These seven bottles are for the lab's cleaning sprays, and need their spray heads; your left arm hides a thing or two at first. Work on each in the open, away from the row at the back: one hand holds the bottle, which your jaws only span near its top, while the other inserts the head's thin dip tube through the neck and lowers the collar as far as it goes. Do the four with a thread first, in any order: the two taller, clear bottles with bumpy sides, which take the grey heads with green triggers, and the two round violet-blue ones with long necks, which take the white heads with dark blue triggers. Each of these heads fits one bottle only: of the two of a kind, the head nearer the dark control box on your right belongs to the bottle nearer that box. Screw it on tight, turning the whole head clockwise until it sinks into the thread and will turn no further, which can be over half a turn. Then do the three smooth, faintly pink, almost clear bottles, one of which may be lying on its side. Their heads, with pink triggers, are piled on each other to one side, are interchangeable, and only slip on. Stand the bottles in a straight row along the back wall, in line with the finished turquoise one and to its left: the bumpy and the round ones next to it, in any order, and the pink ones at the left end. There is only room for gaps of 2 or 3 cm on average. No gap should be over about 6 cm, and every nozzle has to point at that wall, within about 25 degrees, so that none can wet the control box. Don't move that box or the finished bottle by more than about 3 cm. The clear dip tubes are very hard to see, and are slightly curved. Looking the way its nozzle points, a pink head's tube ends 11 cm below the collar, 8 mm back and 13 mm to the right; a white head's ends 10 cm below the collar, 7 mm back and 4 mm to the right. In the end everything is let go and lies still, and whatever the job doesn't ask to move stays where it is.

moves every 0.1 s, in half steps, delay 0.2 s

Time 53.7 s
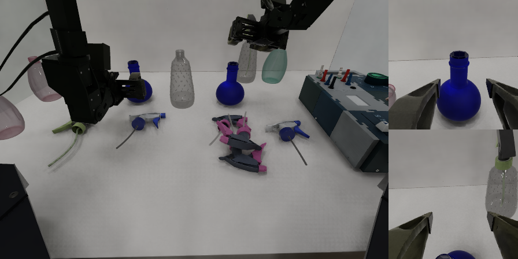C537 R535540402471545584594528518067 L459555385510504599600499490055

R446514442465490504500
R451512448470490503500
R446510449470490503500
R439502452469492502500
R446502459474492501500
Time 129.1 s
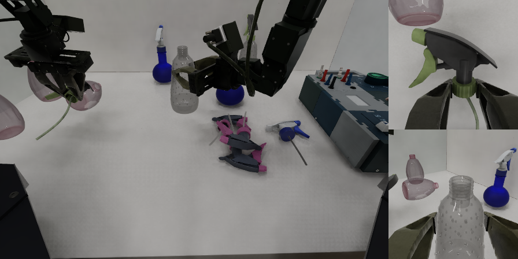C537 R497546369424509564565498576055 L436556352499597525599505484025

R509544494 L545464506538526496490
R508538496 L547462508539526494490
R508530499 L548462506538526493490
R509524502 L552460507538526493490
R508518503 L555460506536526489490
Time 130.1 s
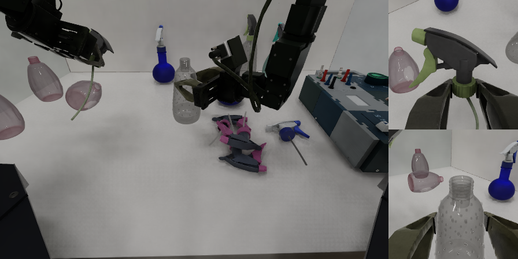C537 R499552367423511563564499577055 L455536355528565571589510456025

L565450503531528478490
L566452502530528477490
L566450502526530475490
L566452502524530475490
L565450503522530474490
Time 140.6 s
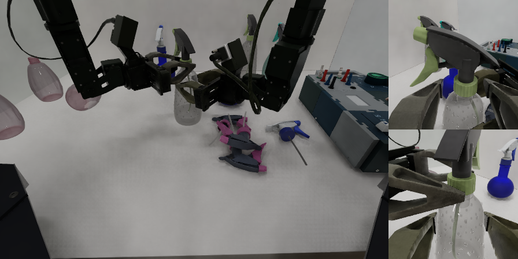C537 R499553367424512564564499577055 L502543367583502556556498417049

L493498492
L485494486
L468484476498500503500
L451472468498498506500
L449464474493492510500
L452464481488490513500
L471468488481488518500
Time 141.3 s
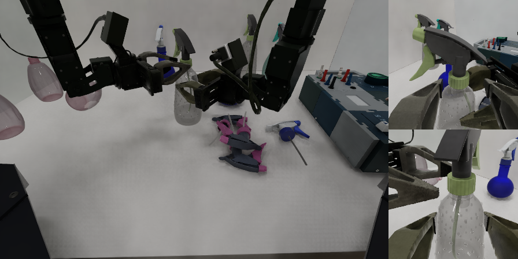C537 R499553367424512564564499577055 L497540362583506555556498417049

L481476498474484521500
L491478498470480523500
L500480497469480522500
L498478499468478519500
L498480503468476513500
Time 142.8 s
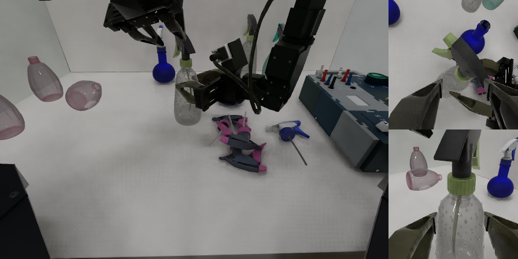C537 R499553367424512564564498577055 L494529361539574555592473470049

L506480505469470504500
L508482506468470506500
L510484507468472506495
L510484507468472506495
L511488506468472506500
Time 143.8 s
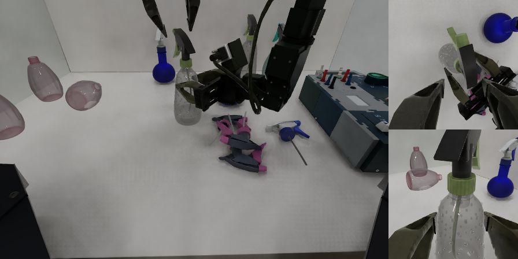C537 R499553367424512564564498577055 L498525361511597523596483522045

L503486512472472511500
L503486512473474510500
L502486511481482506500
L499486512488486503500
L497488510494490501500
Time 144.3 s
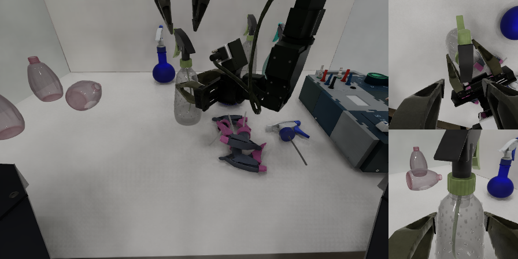C537 R499553367424512564564498577055 L501524361500600501591500541045

L496488509500494500500
L496490509
L497488510
L497488510
L494492508
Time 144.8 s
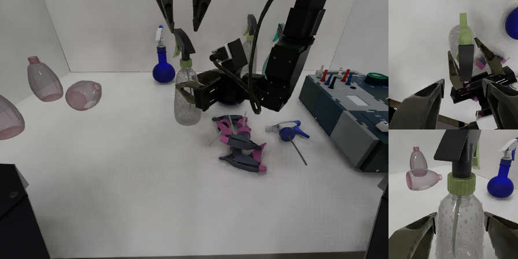C537 R499553367424512564564498577055 L501524361499600500590501543045

L495494506
L499494502
L499496502
L500496500
L500494500
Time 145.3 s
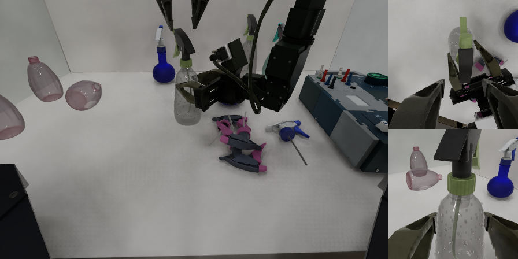C537 R499553367424512564564498577055 L500523363499600500590501544045

L499496502
L500496500
L500496500
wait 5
L501504498
L499508502
L500520503500498500500
L500532503
L500546503497496500500
L497556500496494502500
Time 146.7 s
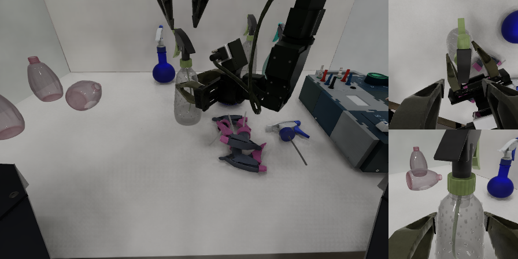C537 R499553367424512564564498577055 L501524364501600502589498545045

L497550498495496504500
L497546498495496504500
L497544498495498504500
L498542496
L497536498
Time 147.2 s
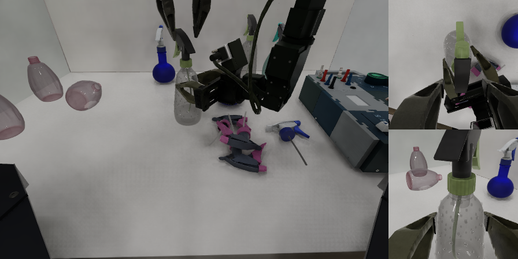C537 R499553367424512564564498577055 L501529365501600502588498547045

L496536495
L496530495
L495524494
L496522492495498504460
L493522492495498504460
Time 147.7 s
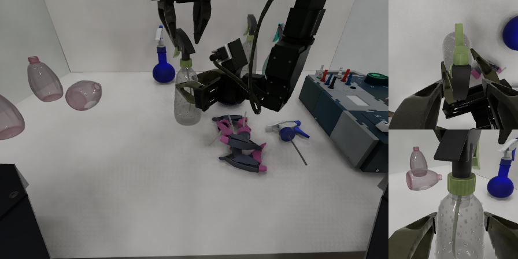C537 R499553367424512564564498577055 L502531365501600502588498547038

L495522494496498502469
L496522492495500504484
L496520495496500502484
L496518495496500502484
L498522493
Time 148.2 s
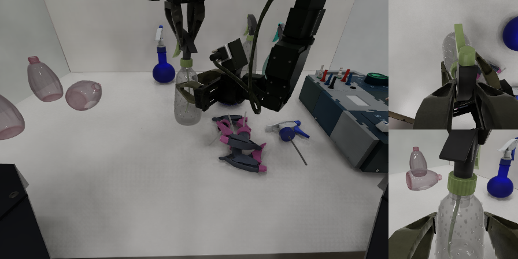C537 R499553367424512564564499577055 L502532365502600502588498548016

L496526495
L496532495
L496536495
L495534494496528505490
L496534492496558505490
L495534494496574505490
L495534494495580506490
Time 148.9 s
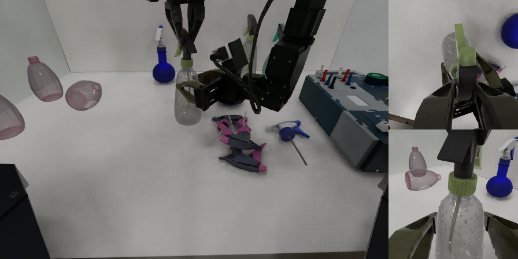C537 R499553368424512564564499576055 L502532365503600503596497527016

L495532494495580506490
L494532495498580506490
L496532495498580506490
L496530495498580506490
L498530496496548505490
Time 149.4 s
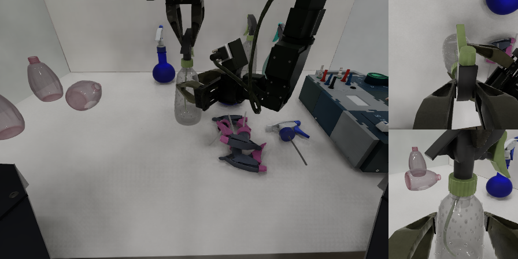C537 R499553368424512564564499577055 L501532365502600502594499465016

L500528497498520503490
L498526496498506503490
L499526494
L499524494
L500526497
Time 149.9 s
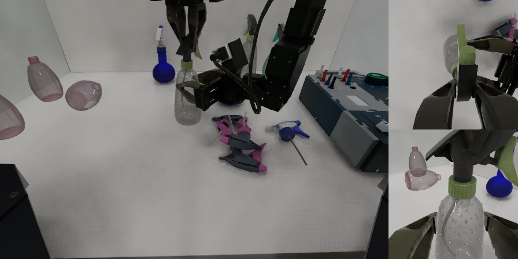C537 R499553368424512564564499577055 L500533365502600502587499452016

L498526496
L498528496
L499526494
L498526496
L498526496
L498524496
L499526494
L500526497
L500526497
L498526496
L498526496
L499526494
L499518494
L498508496
L498510496496530505490
L498512496498558503490
L500510497498574503490
L500508497498576503490
L501508498499576502490
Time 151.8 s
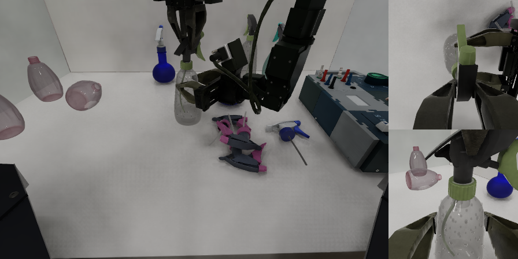C537 R499553367424512564564498577055 L500533364501600501570500428016

L501508498499576502490
L501508498499578502490
L501508498500578500490
L504508498500578500490
L504508495500578500490
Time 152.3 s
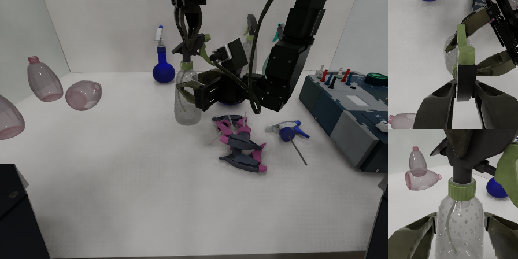C537 R499553368424512564564498577055 L499533365501600500509500400016

L504508495500550500490
L505506494497522500490
R500498500500500500514 L505502494499506502490
R500500500500500500514 L504498495
R500492500500500500512 L505494496
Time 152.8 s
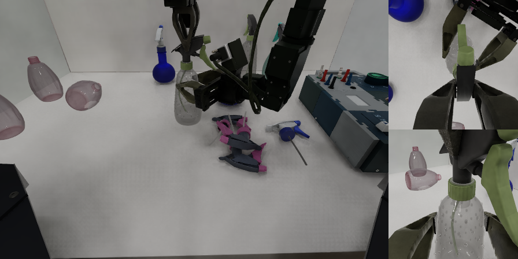C537 R499553367424512564564498577056 L499533366501600501483501401016

R502486504 L506492495
R504484505 L507488498
R505484506 L510484497
R505486506 L510484500
R504484508 L513488500
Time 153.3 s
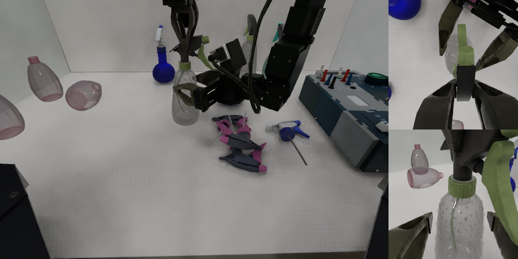C537 R498553367423513563563498577067 L498533365499600499483499401016

R505486506 L511488498502460497490
R505486506 L513488500502416497490
R505490506 L513488500502392497490
R504494505 L510490500502388497490
R505496506 L511492498502386497490
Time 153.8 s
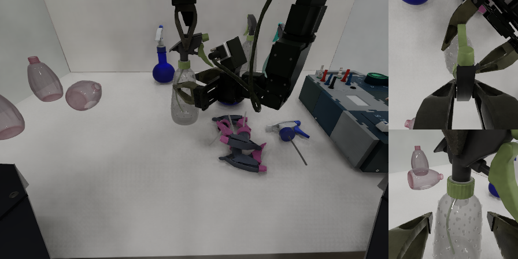C537 R498552367423512563563498577067 L498532364499600499536500407016

R504496505 L510492500502386497490
R503498502 L512492501502386497490
R503500502 L512492501502386497490
L509494502503386500490
L508494503503386500490
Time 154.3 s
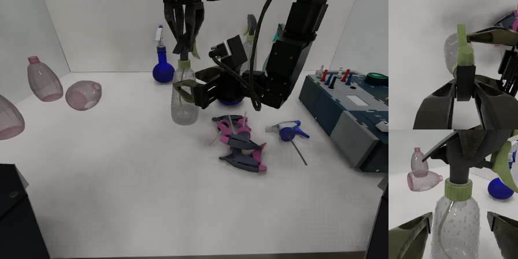C537 R499551367423512563563498577067 L499532363499600500594501466016

L508496503501386498490
L506498502501388498490
L506498502501386498490
L506498502501386498490
L504498501500430500490
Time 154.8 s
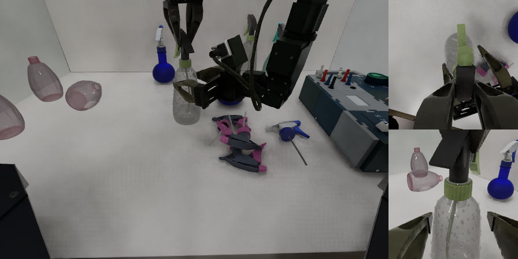C537 R499551367424512563564498577068 L501532364499600500577501564016

L503498502500472500490
L503498502
L500496503
R498500499500500500460 L502496501
R498500499500500500460
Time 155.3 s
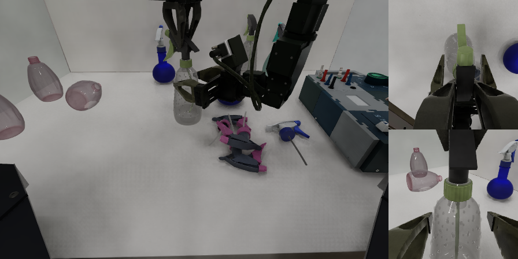C537 R499551367424512563564498577062 L501532364500600500561500579016

R503502502500500500460
R502500504500500500460
R502500504500500500460
R502502501500500500460
L502500501500544500490
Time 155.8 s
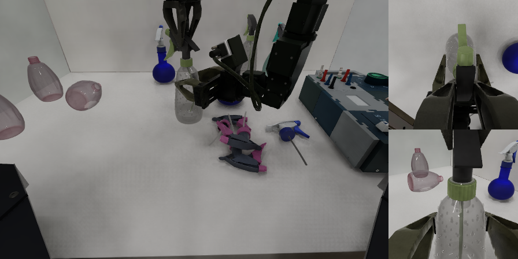C537 R499551367423512563563498577055 L501531364500600500561500579016

L502500501500588500490
L500500500500570500490
R500504500 L497500500502532501490
R500504497 L498502499502512501529
L498502499502508501529
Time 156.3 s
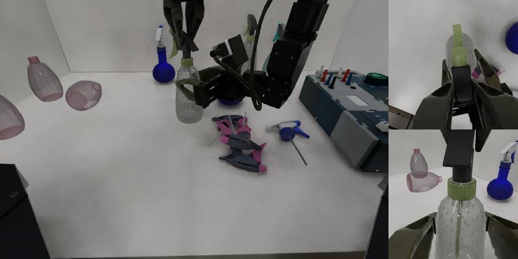C537 R499551367424511563564498577055 L501531364500600500584500554017

R500504497 L500502497500506500522
R495502496
R495500496 L501502496
R495500496 L499502494
R495500496
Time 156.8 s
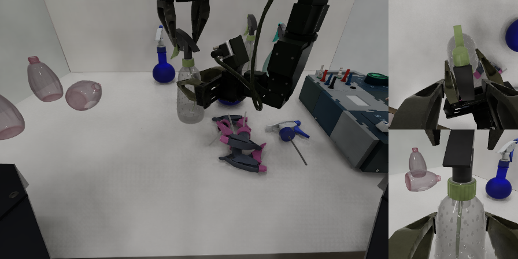C537 R500552368424512564564498577055 L501531364500600500586500551044

R495500496 L501486498
R495500496 L503470500
R498498499 L502456501
L504448505
L505452504
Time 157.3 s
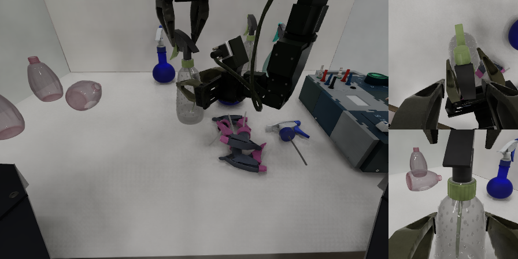C537 R499552367424512563564498577055 L500529364499600499586501550044

L504460505
L501464506
L502466507
L504470505
L502470507
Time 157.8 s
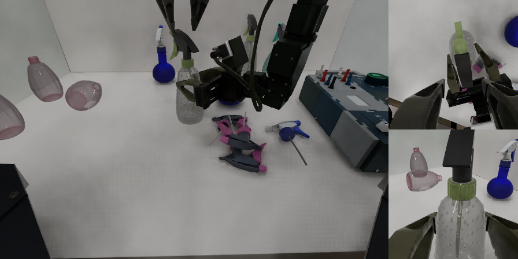C537 R499552367424512563564498577055 L501523363499600499587501550044

L502470507
L502474504
L502480504
L502484504
L504486505
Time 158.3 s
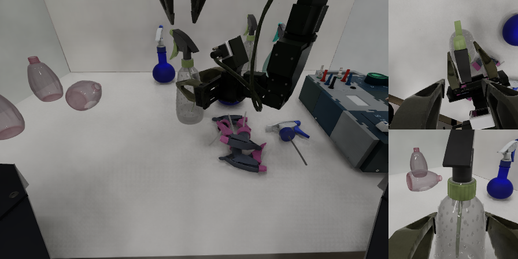C537 R499552367424512563564498577055 L501520363499600499587501550044

L502486507
L502486507
L502490504
L500494503
L500496503
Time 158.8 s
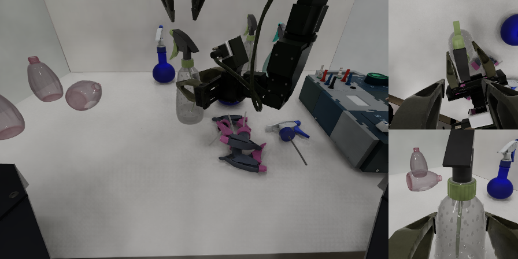C537 R499552367424512563564498577055 L501519364500600500587500550044

hold
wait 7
R500494507 L500492500
R499490514 L498484499
R501480538500508500490 L499478494507504498500
R504472565502516501490 L501474488512510494500
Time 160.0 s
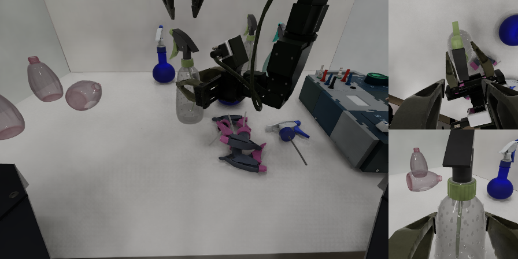C537 R499551368423512563564498577055 L501517364500600501587499550044

R502468584502524504490 L500484483516516489500
R505468594502528504490 L502496477517520490500
R503470592502528504490 L501506476517518490500
R505472594503530502490 L503510472517520490500
R502474594503530502490 L503512472517520490500
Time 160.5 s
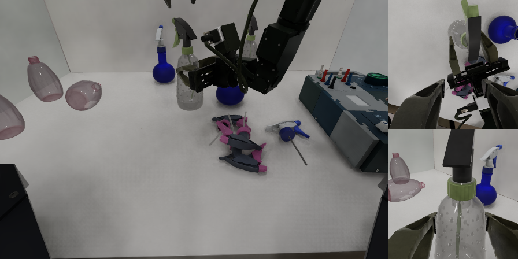C537 R500546384435512575576498565055 L500512362510599513590486541044

R501474596503530502490 L504514475517520490500
R498482566503520502490 L504516481512514494500
R497496560502520501490 L503520482514516495512
R497506570502524501490 L502522484516518495512
R497508585502528501490 L502524484519520492507
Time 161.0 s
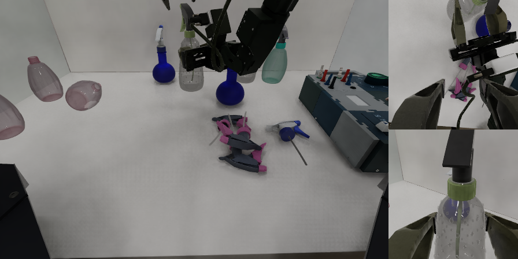C537 R501542400451509587587498549055 L500513359519595525592474528052

R497508560499520502490 L504522485511514496500
R497510560499520502490 L503526490512514497500
R496514572502522501490 L502532491515516496500
R497516585503526502490 L503534492519520494500
R497512558502518501490 L504528491512514497500
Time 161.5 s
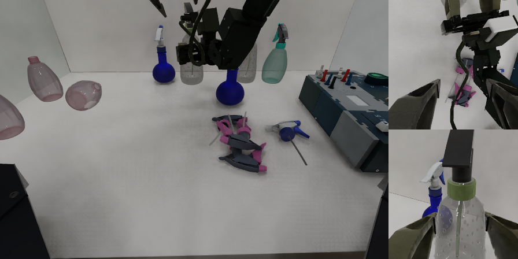C537 R502543415468508594594498533055 L499516358528589535593465515055

R496510559500516503490 L503532492518516496500
R496512572503518502490 L502542494522520497500
R497510565503516502490 L502538494520518497500
R499508562502512501490 L501540496524520495500
R499506564500510503490 L498546496529522494500
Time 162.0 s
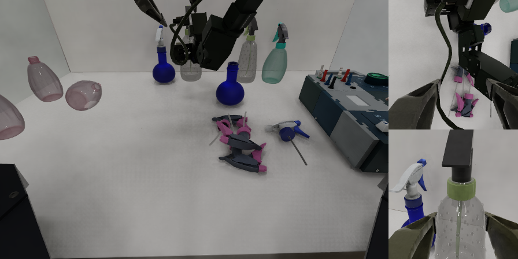C537 R501546426479507597598498521055 L499519359535582544592460501055

R499508562500506503490 L500554497534524495500
R502506557 L497556498535524496500
R502504544 L496558499536526499500
R502506534 L494562501536524499500
R499512522 L492566501536522502500
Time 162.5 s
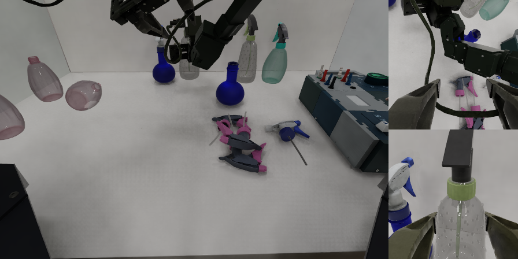C537 R500549437482508598598499518055 L499527360550564559586458471055

R501514516 L488568499534518501500
R502514511 L488568499534516501500
R502508511 L488568499534516501500
R502500511 L487568498533516502500
R503496512 L485566496533514502500
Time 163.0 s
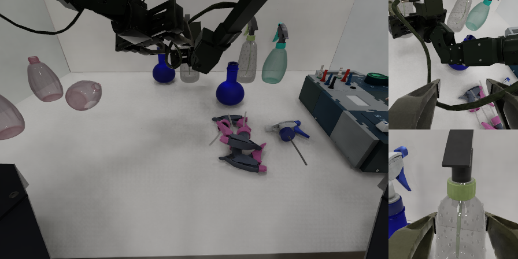C537 R500553437482508598598498518055 L499535362559545567581468450055

R503498510 L485564496533512502500
R503498510 L485564494534512501500
R503498510 L485562494536510499500
R503498510 L483562492536506499500
R504498508 L488556493534504498500
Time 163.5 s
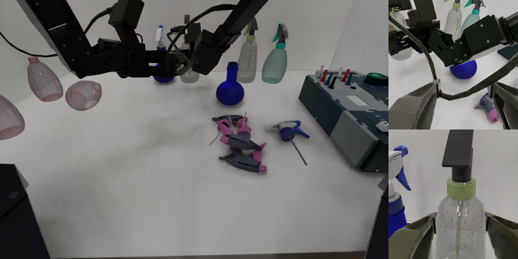C537 R500553438482508598598498518055 L497545364566523571575485435055

R504498505 L488548496532504497500
R502498504 L488538496522502497500
L488532493514500498500
R497496500 L492522491506500502500
L492518491
